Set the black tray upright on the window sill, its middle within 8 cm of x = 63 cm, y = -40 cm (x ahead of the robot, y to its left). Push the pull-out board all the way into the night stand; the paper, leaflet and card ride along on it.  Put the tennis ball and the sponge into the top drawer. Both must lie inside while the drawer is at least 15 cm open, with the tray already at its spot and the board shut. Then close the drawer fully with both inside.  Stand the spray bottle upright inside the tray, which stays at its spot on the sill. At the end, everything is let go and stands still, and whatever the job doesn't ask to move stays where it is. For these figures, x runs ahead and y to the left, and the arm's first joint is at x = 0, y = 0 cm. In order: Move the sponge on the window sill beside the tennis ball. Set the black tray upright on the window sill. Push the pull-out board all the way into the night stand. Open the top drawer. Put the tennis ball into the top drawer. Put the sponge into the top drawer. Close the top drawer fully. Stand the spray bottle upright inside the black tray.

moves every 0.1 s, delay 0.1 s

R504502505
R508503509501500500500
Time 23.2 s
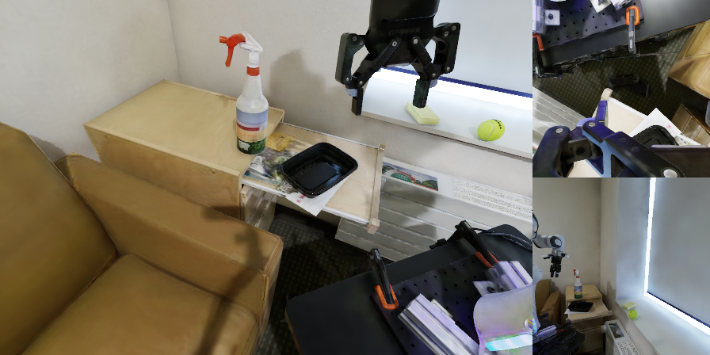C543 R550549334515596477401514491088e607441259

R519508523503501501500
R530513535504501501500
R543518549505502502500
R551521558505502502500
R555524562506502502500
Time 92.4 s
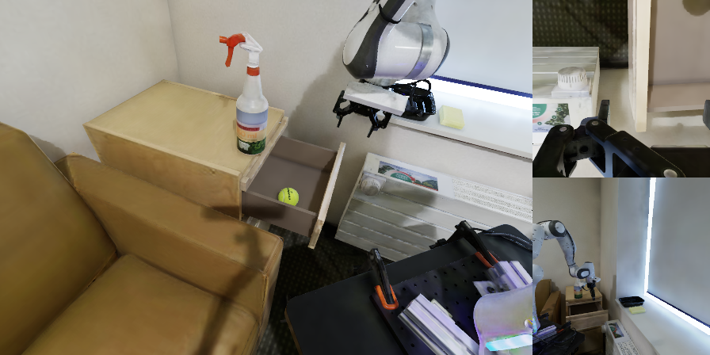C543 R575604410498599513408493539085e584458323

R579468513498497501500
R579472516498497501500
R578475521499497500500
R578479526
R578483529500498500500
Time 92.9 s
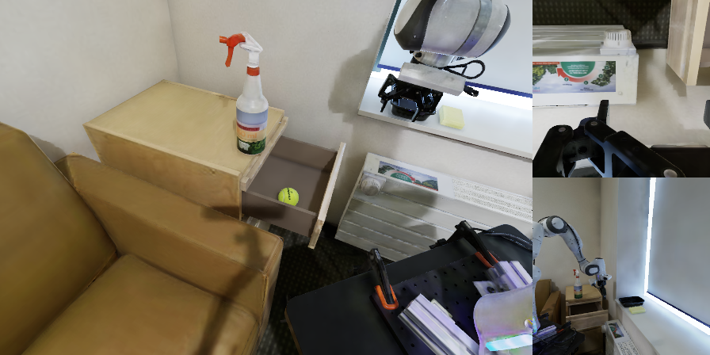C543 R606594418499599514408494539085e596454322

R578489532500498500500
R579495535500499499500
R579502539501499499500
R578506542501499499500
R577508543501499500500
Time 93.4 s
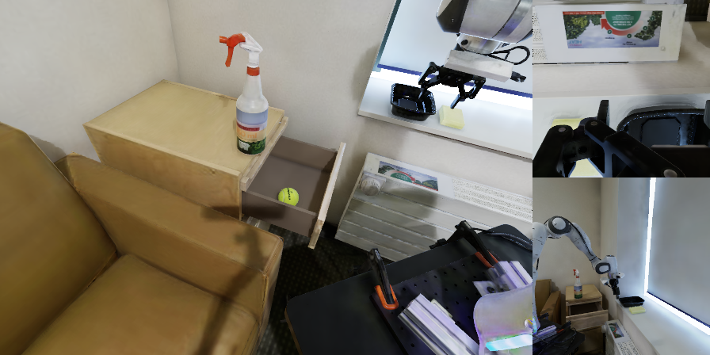C543 R637588429502599517409495541085e606457327

R577509545501500500500e534537536
R570509542502499500500
R563509540502499501500
R548508532
R534507527500498502500
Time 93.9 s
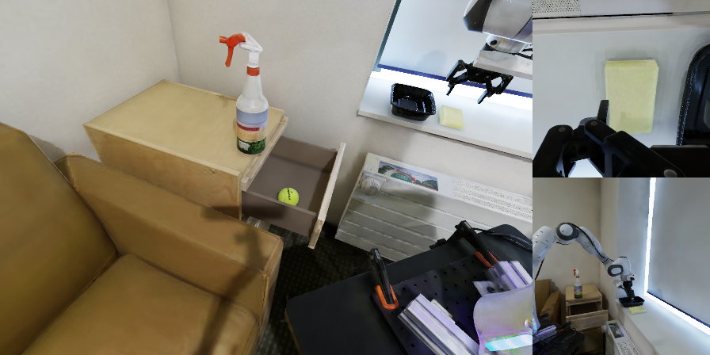C543 R664589441506598520410497543085e615466336

R518506520500498502500
R507505514500498502500
R500504510500497503500
R499504506500497503500
R499503505500498503500
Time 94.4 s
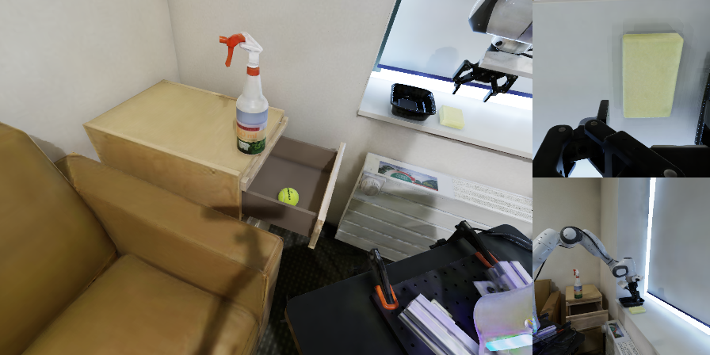C543 R671590446507598521410497543085e619471340

R500503504499498503500
R501502503499498502500
R501502502
R501501502
hold
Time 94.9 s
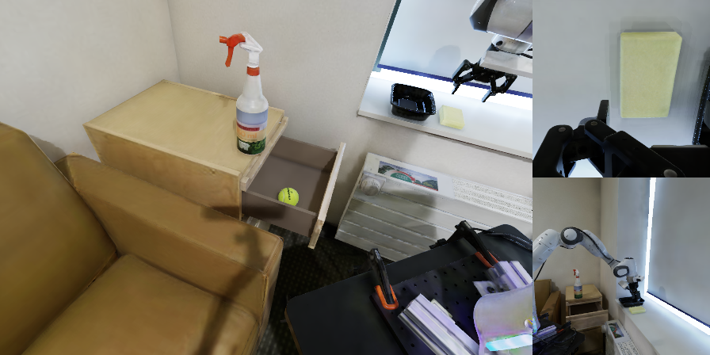C543 R671591446505598520409496542085e619473340

hold
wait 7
R504503510
R509507522500501500500
R512520530
R515533535
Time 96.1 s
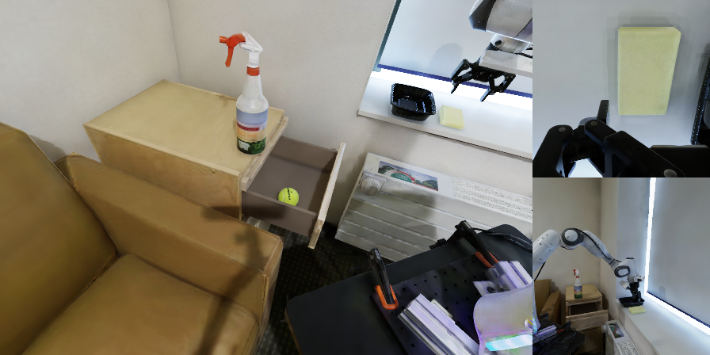C543 R671591449504598520409495541085e620475342

R513546530
R510554526
R508550521
R507541519502503500500
R506524516502503500500
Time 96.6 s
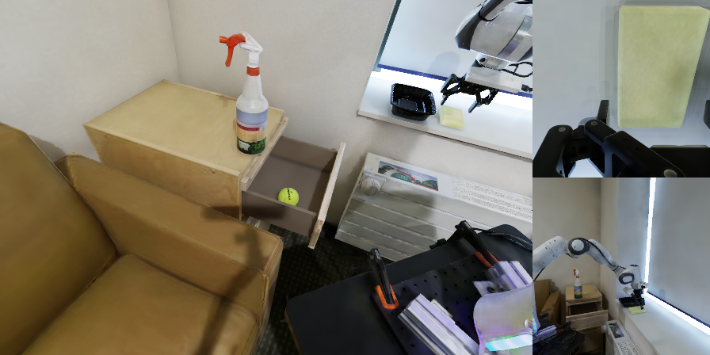C543 R674606455503598518409496540085e623488349

R505511514503503499500
R505502512503503499500
R504499510503502499500
R503499508503502500500
R503501507502502500500
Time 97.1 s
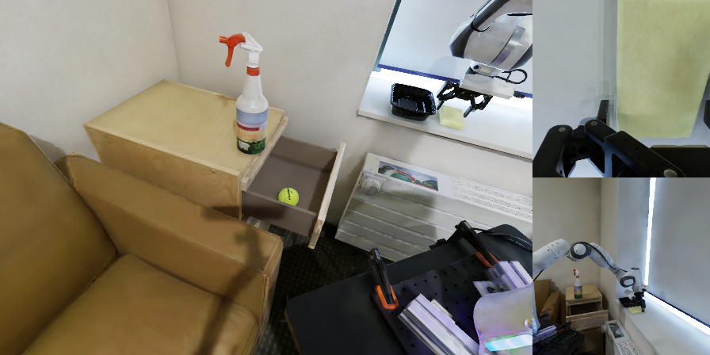C543 R674610458504598518409496541085e624494351

R503502505502502500500
R503502504
R501502503
hold
hold
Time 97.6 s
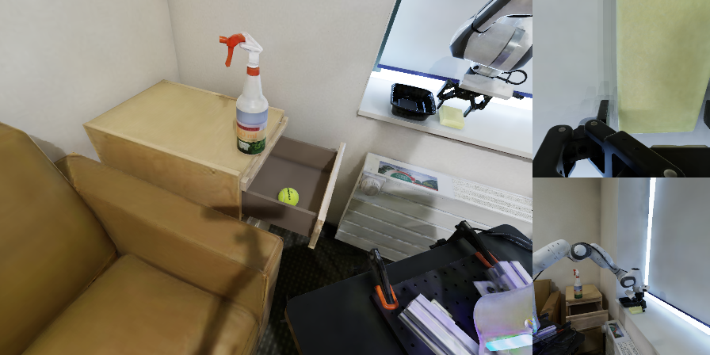C543 R675611459504598520410495542085e625495351

hold
hold
hold
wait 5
R500499498500500499460
R500499498500500499460
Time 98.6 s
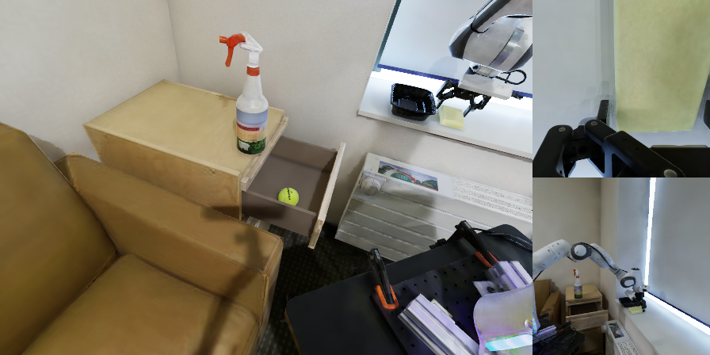C543 R675611460504598521410495542084e625495351

R500499498500500499460
R500499498499500500460
R500499498499500500460
R500499498499500500460
R500487498499500500460
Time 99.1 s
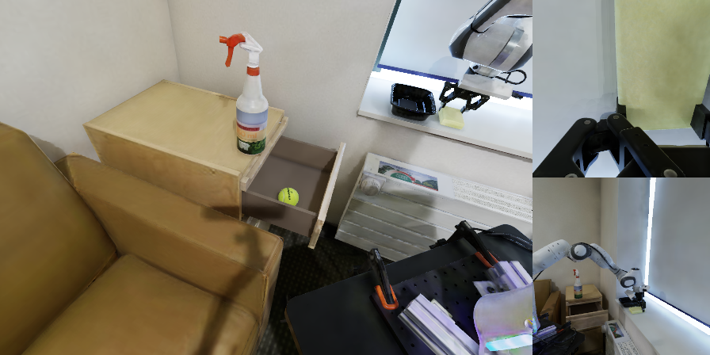C543 R675611460504598521410495542058e625495351

R500475498499500500460
R499458497
R498446496
R496448493
R495455491
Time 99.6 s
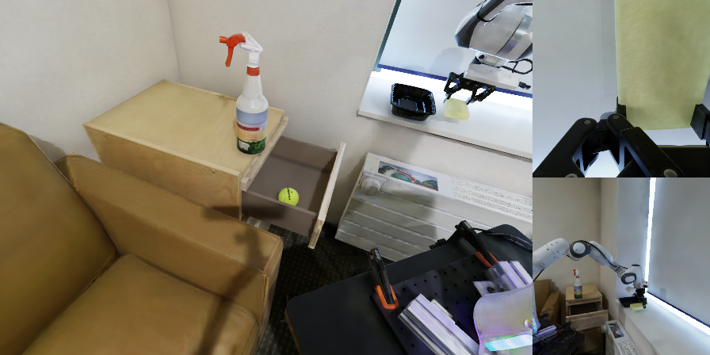C543 R676601462505597522409495542058e625491350

R495473488
R495487488
R496497488
R496500489
R496500490
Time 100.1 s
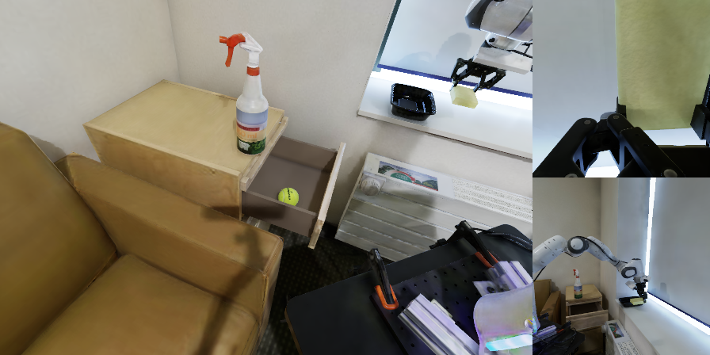C543 R676592462504597522409494542058e624486348

R496498491
R497497492
R497496494
R498497496
R499498498
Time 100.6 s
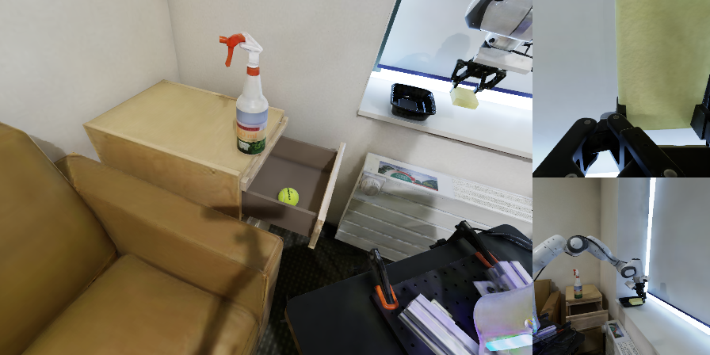C543 R675592459504598520410495542058e623485347

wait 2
R501502501
R501501502
R501501502
R501501502
R501501502
R501501502
R501501502
R491501496
R482501490
R462501478501499499490
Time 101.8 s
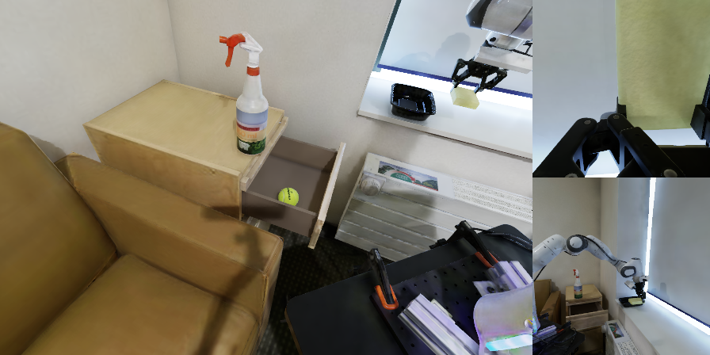C543 R674592458504598519410495542058e622483346

R445499466
R432497455501498499490
R424495446
R423493441501498500490
R425492438
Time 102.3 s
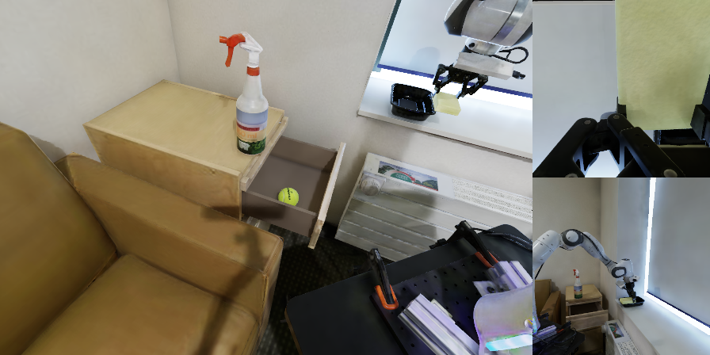C543 R654594450504598520408496540058e613473342

R426493439501498500490
R427494440
R425497446
R424500451502499500490
R423505459
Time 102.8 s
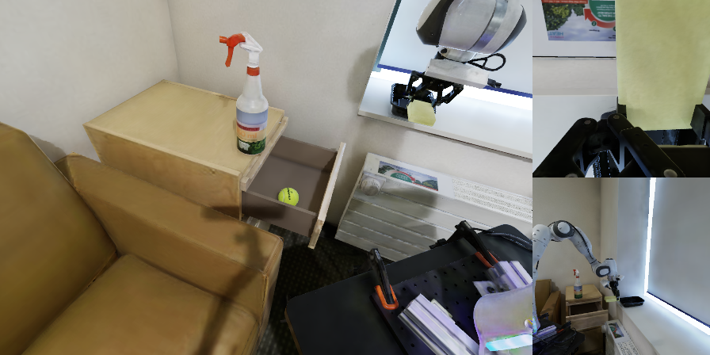C543 R625595432503598519407496538058e601461331

R423508466502499500490
R423513475
R424516483
R425520492
R426525500
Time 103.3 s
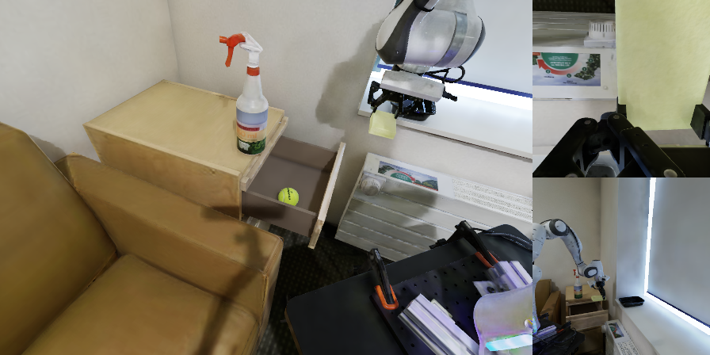C543 R593600421502598519407495536058e590458325

R428532509
R429537516502500498490
R431542523503500498490
R432546527503500498490
R439555527503500498490
